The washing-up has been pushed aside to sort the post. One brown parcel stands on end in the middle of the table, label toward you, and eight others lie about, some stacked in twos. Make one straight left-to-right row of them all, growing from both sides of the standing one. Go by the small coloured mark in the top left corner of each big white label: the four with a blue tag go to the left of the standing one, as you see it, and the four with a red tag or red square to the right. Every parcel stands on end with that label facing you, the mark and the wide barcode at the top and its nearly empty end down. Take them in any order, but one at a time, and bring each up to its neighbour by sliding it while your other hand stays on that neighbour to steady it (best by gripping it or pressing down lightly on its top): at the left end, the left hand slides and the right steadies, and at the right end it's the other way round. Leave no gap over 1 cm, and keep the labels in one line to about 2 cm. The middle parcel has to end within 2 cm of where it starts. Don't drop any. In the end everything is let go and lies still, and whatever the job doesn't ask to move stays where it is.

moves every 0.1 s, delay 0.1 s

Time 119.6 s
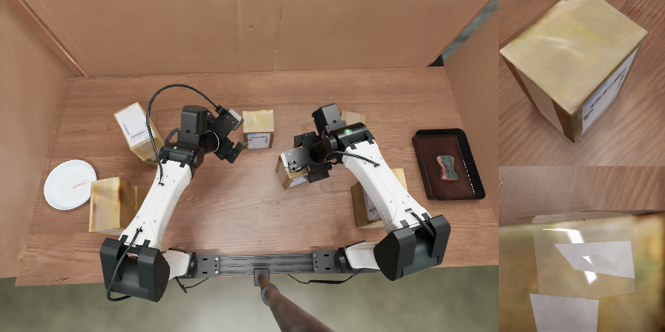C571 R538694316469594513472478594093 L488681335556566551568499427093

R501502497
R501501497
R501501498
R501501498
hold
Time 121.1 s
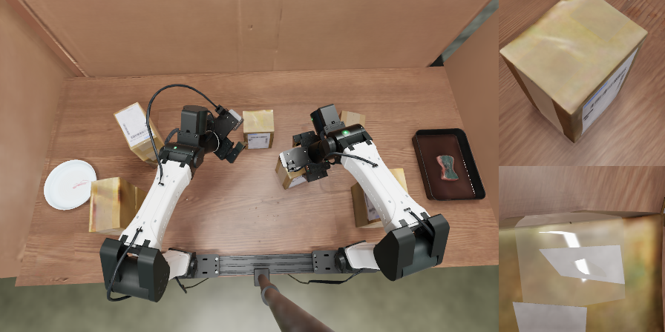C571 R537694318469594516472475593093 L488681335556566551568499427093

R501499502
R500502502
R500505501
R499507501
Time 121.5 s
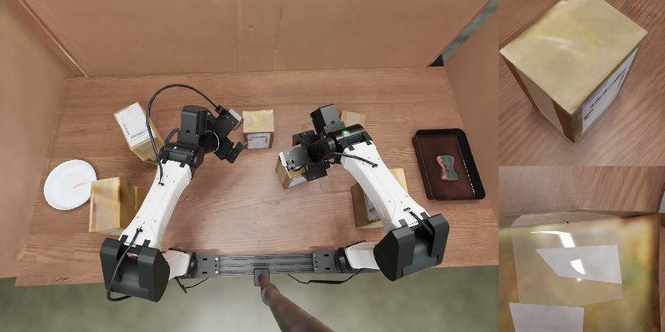C571 R537695319468593517472474593093 L488681335556566551568499427093

R499508500
R498508500
R498508500
R496505500496498499500
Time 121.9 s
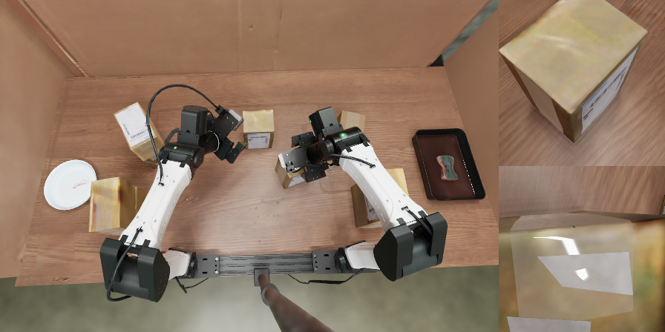C571 R536697318468593517472474592093 L488681335556566551568499427093

R493503500493497499500
R493501503494497500500
R493500505497497501500
R494501504497497501500
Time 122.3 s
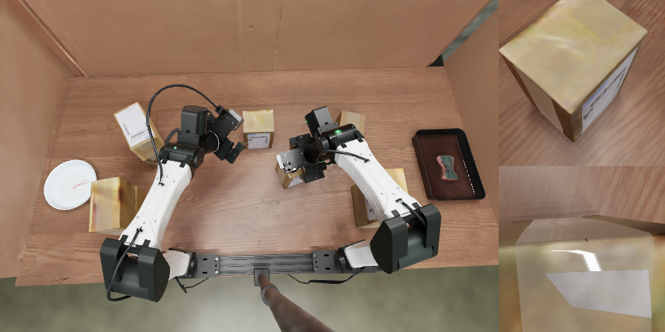C571 R536700317470595510470481594093 L488681335556566551568499427093

R493502503496496501500
R493503503495496501500
R492503503495495501500
R492503504495495501500
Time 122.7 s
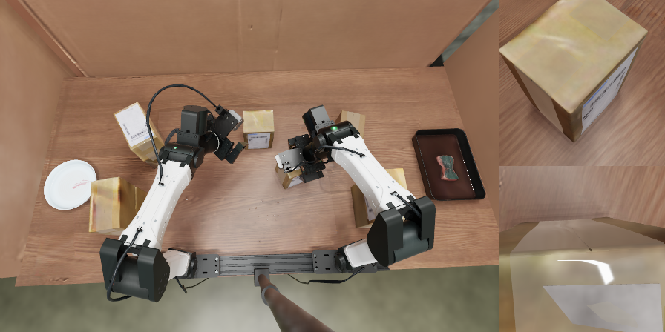C571 R536702317472596504469487594093 L488681335556566551568499427093

R492503504495495502500
R493503504496496502500
R493503503496496502500
R493503503496496501500
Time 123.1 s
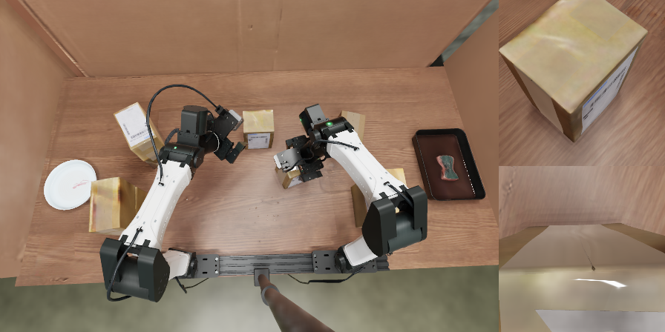C571 R535705317473596498466493594093 L488681335556566551568499427093

R492504503495495501500
R492504503495495502500
R494504503497496502500
R495504502499497502500
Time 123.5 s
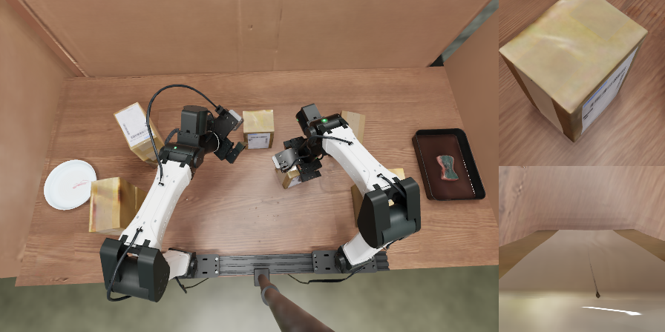C571 R534707316474596492464498593093 L488681335556566551568499427093

R496504501
R497503499
R497503499
R498503498
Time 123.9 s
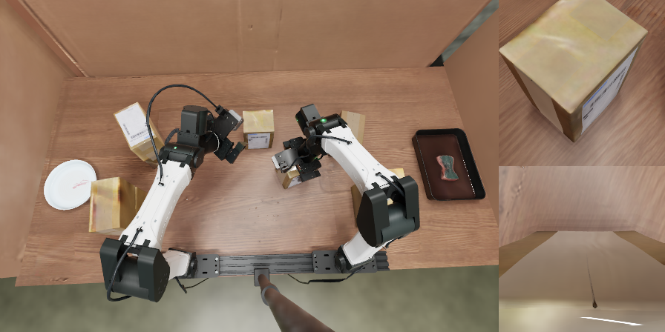C571 R534708316474596492464498593093 L488681335556566551568499427093

R497503499
R497502499
R497502499
R498502499
R498502499
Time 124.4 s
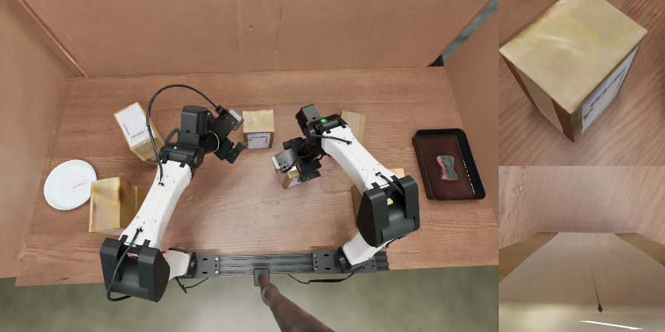C571 R534708316474596492463498593093 L488681335556566551568499427093

R499502500
hold
hold
hold
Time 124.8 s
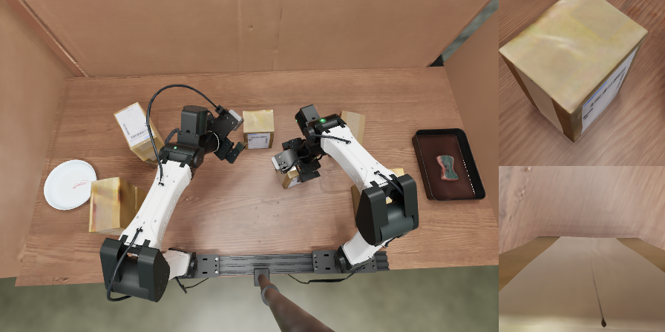C571 R534709316473596490462499592093 L488681335556566551568499427093

hold
R500499501500501500475 L506497504499494501460
R500499501500501500475 L512495508497488502460
R500493501500500500486 L516494513496483503460
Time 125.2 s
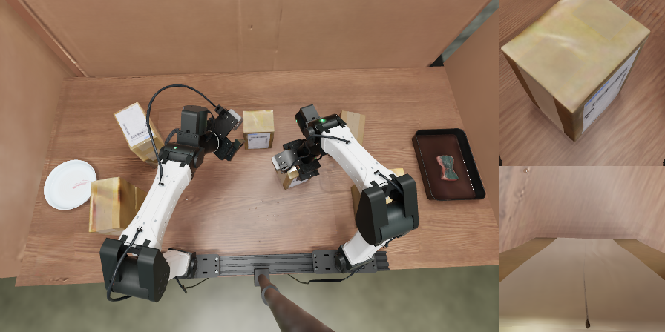C571 R533709316473596490462498592078 L489681335553567552571498430055

R500486500500500500490 L519491518497481504460
R500480502501500500491 L516491520496478504460
R498476506503500501491 L514495518496476504477
R503469513505503501490 L512499519497478504500
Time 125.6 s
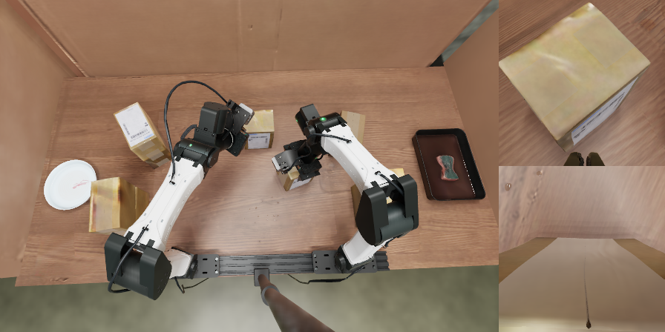C571 R534706315474596488462501592078 L496678338543570557581498442000

R508463517506506501490 L510503520499481503500
R514466528507510501490 L505505516499487503500
R521472536508514500490 L502503512500492502500
R521477541506516499490 L502497510501495502500
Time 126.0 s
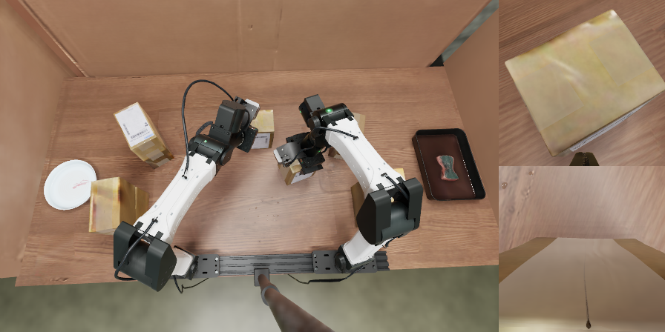C571 R536697321472596494467496594078 L497680340533573560588499453000

R518482541503516498490 L504495508502497501500
R515488543502516498490 L505496508
R516492544502516498490 L506498507
R514496545501515498490 L505499505
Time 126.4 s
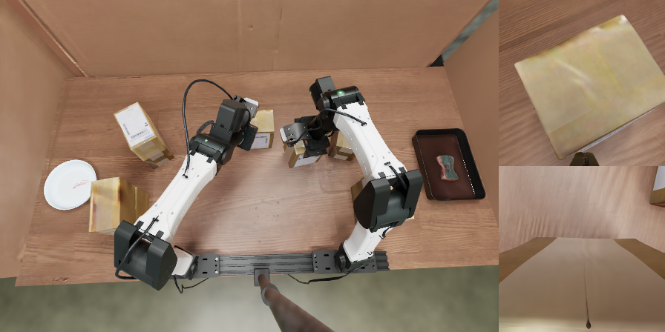C571 R540694334472596499481495598078 L498679342531572561589499455000

R512498544500514498490 L503499503
R504499543500512498490 L501499502
R497499541500510498490 L501499501
R490503535500508498490
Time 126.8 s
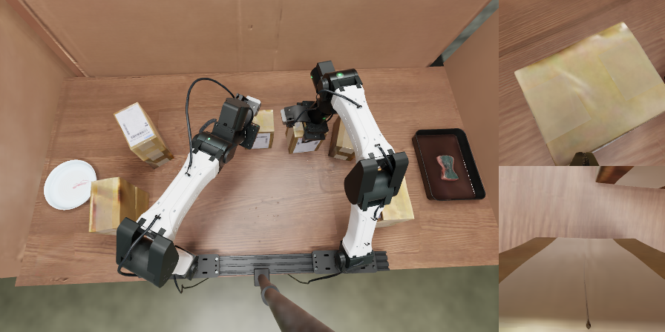C571 R540696347473596499491499600078 L498679342530572562590500456000

R487507528500507498490
R490506518500505498490
R492507510501504498490
R496507506502503499490
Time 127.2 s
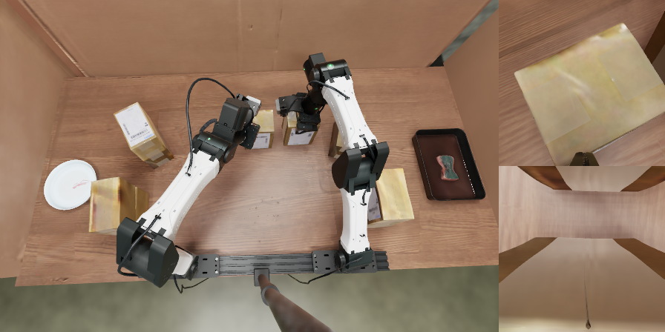C571 R537700354473596497495501600078 L498679342530572562590500456000

R499508504501502499490
R501509499
R501507499
R502508499
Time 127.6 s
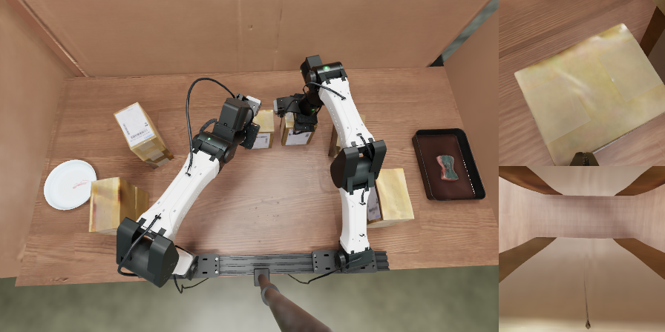C571 R536704355473596498496501600078 L498679342530572562590500456000

R501504499
R501501499
R501502499
R501500499
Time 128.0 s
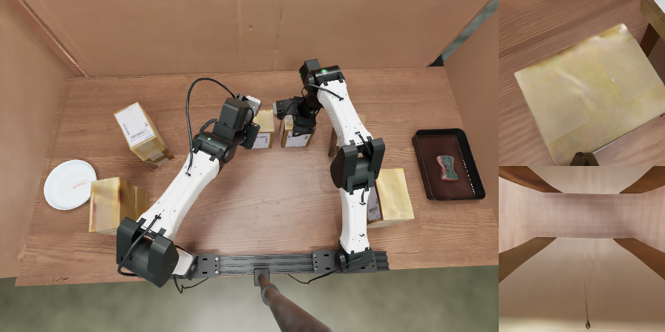C571 R536708354473596497496502600078 L498679342530572562590500456000

R501495500502502499490
R501494500502502499490
R501494500
R501494499
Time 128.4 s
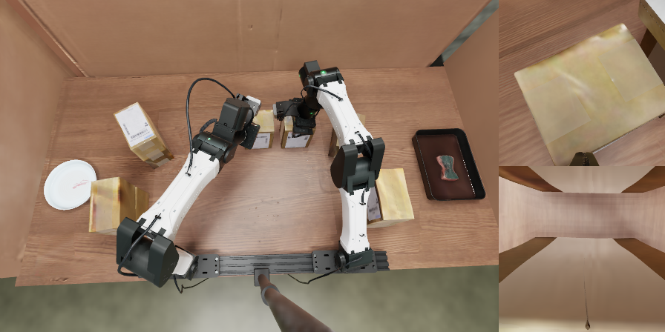C571 R536708355473596497496502600078 L498679342530572562590500456000

R501494500
R501494500
R501494500
R502495500
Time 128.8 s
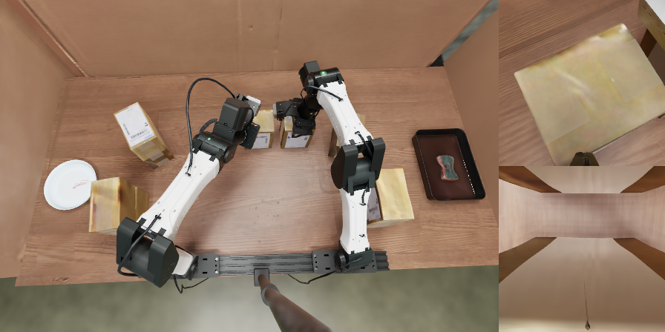C571 R536708354473596498497502600078 L498679342530572562590500456000

R502495500
R502495500
R501495501
R500495501
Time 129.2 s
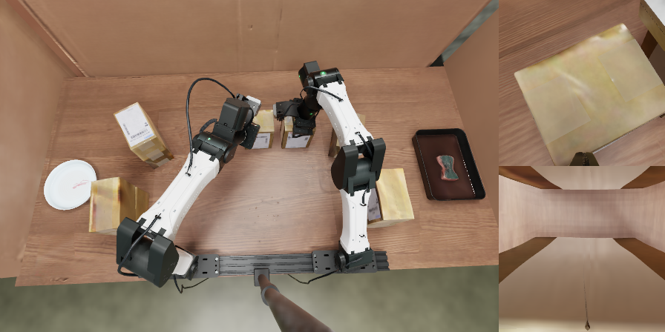C571 R537708354475597498498501600078 L498679342530572562590500456000

R499496501
R499496501
R499496501
R499497501
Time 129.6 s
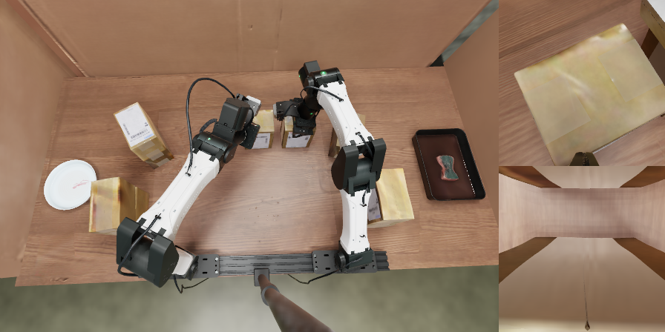C571 R537708354475597499498501600078 L498679342530572562590500456000

R499498501
R499498501
R499498501
R499498501
R499498501
R499498501
R499498501
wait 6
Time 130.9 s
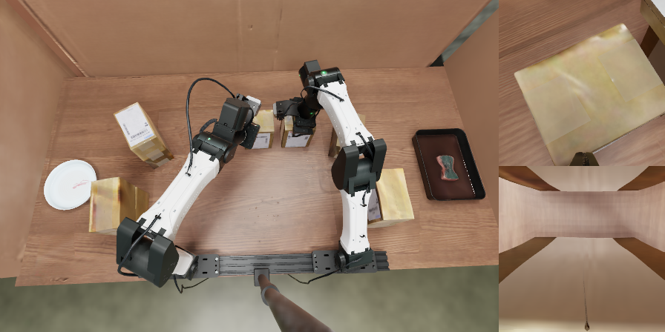C571 R536707354474597499498500600078 L498679342530572562590500456000

hold
R500505500 L504506507
R500510500 L508512514
R500510499 L510517517
R501510496 L511515518
R502510495497500499517 L510507517
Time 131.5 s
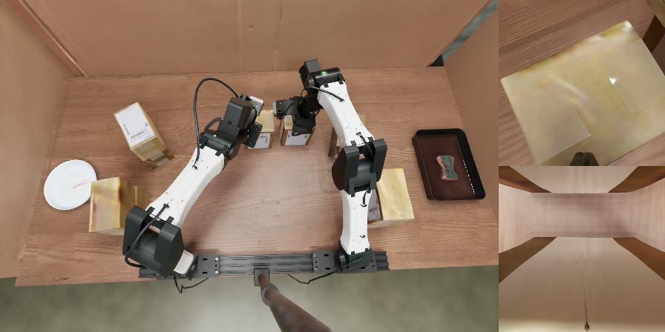C571 R536707356474596501498498600078 L501686347530574561589500455000

R502510495497500499517 L509503516
R511501500499500499511 L505505511
R520492504501500500500 L503508507
R526490504 L501505503
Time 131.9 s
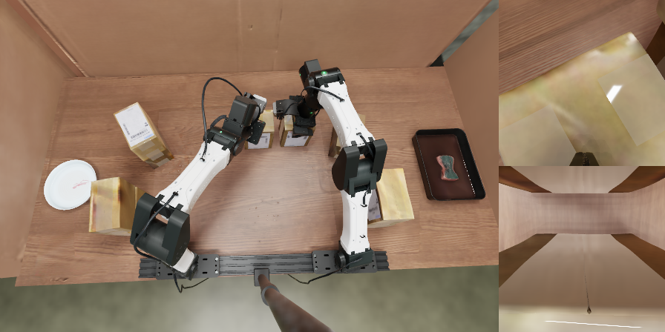C571 R537706355474597501497498600093 L503688351531572562589500455000

R532489505 L499507499
R533490503 L498508497
R531492501500499499500 L498509497
R530493501 L498509497
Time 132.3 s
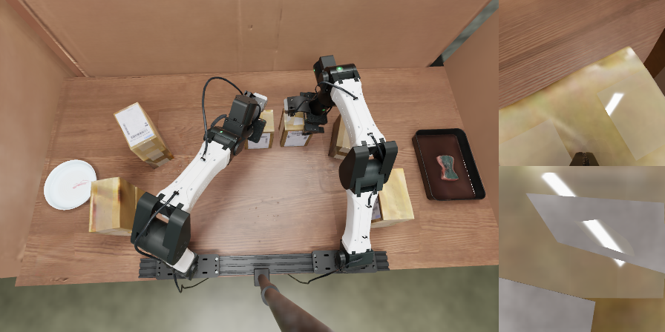C571 R547702356474596502498497600093 L503688351532571563589500455000

R530493503 L498509497
R532497503499498499500 L499507498
R532500502 L499504499
R529507505500499504500 L499506499
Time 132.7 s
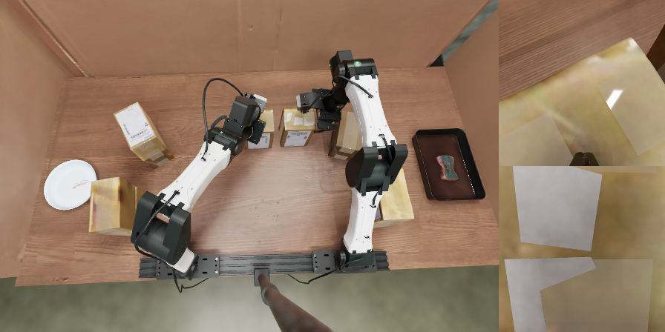C571 R556696356474596504498496600093 L503690351531572562589500455000

R526515506501500509500 L499508499
R519512504500500512460 L499510499
R513505501499499513460 L499510500
R499509500498498514460 L499510499
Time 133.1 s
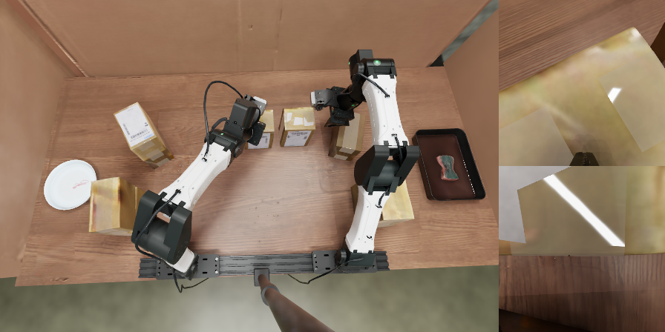C571 R563696358465593507500492600054 L503693350531572562589500455000

R490518502498497513460 L498510498
R489533499495497513460 L498509497
R493545494492497512477 L497508496
R497553490489498512500 L497508496
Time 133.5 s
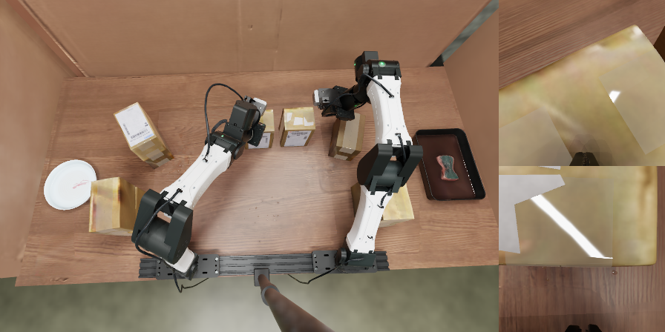C571 R560698358454588507498491600000 L503693351532571563589500455000

R499558489488499512500 L497507496
R495560488487499512500 L497507496
R489561485487499511500 L497507496497500502500
R481541488491499508500 L497507496
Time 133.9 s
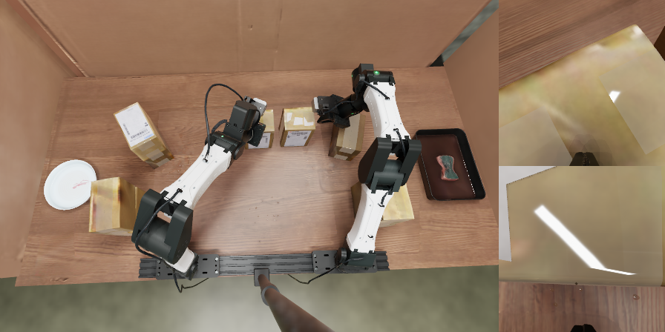C571 R558709357445583502498495600000 L503693351532571563589500455000

R477522490494499505500 L497506496
R481513493495500503500 L498506497
R478510493495500502500 L498506497
R480509493495501501500 L498505497
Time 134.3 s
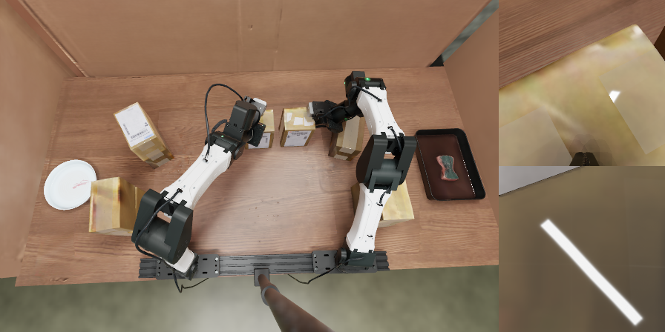C571 R553713356442581501497497600000 L503693351532571563589500455000

R483508493495501501500 L498505497
R484508493496501501500 L498505497
R485508494496501501500 L498505497
R486508493496501501500 L498505497
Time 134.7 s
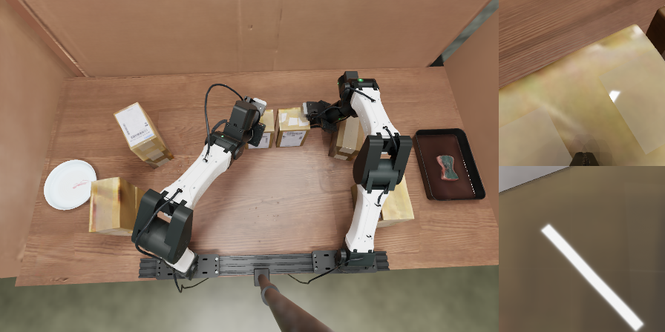C571 R549713356442581501497497600000 L503693351532571563589500455000

R487508493496501501500 L498505497
R489508493496500501500 L498505497
R490508493496500501500 L498505497
R492508494496500501500 L498505497
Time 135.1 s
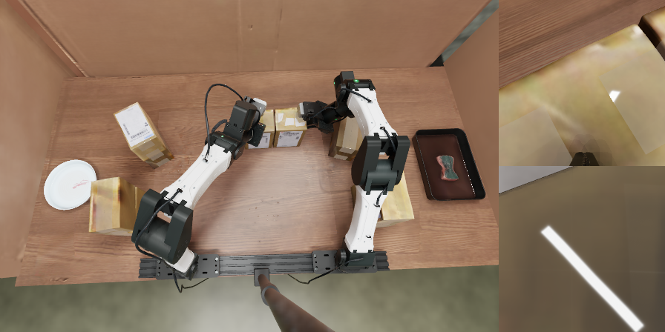C571 R547713356442581501497497600000 L503693351532571563589500455000

R492508494496500501500 L498505497
R494509494496500499500 L498505497
R497510494496500498500 L498505497
R497510495496500498500 L498505497
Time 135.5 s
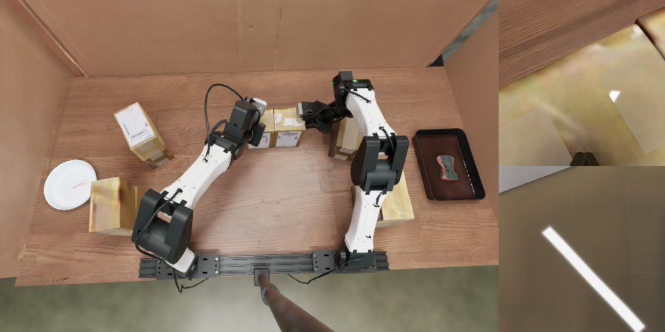C571 R546713356442581500497498600000 L503693351532571563589500455000

R498510495497500498500 L498505497
R498510495497500499500 L498505497
R498510495497500499500 L498505497
R498510494497500499500 L498505497
R498510494497500499500 L498505497
R498509495497500499500 L498505497
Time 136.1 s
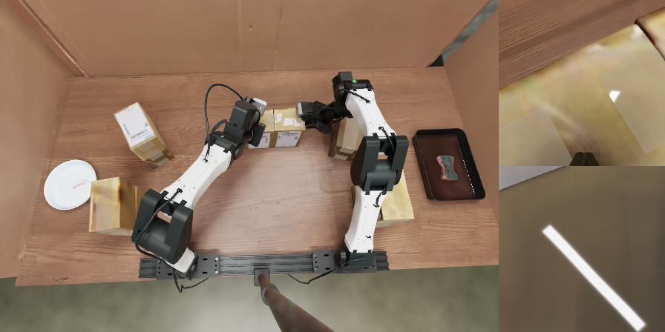C571 R546714355442582500498498600000 L503693351532571563589500455000

R498506497 L498505497
R498505498 L498505497
R498504498 L498505497
R498504498 L498505497
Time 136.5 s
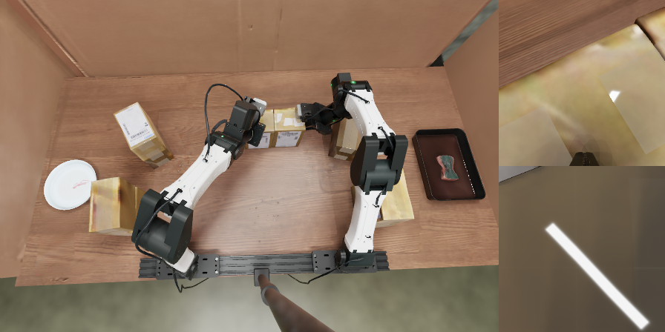C571 R546714355443582499498499600000 L503693351532571563589500455000

R498503498 L498505497
R499502499 L498505497
R499502499 L498505497
L498505497
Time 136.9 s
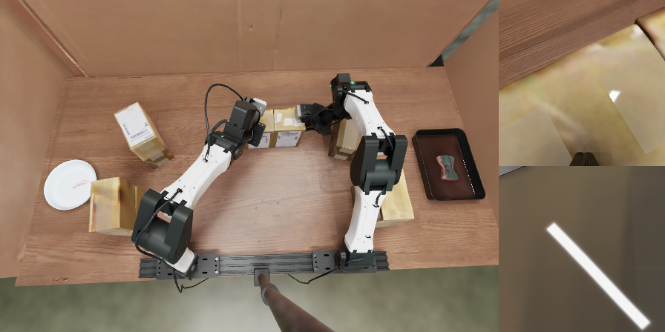C571 R546715354443582499498500600000 L503693351532571563589500455000

L498505497
R506501501499502500500 L498505497
R513501503499503500500 L498505497
R517501504499504500500 L499490499502500499500
R521501506500505500500 L500475501505500498500
R522501506500506500500 L500464502508500497500
R527489506502507499500 L500459501509500496500
R528477503503507498500 L500455501510500495500
R526463501506508497540 L500458502510500495500
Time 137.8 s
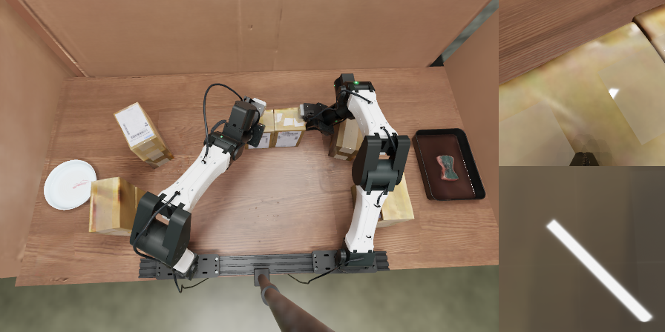C571 R550714355443582501501500600000 L503691350532570564589500455000

R524451500509508496540 L500464503509500496500
R521445498511509495540 L501470503507500497500
R520448496510510494540 L501472504507500497500
R518453492509512494540 L499458500507500497500
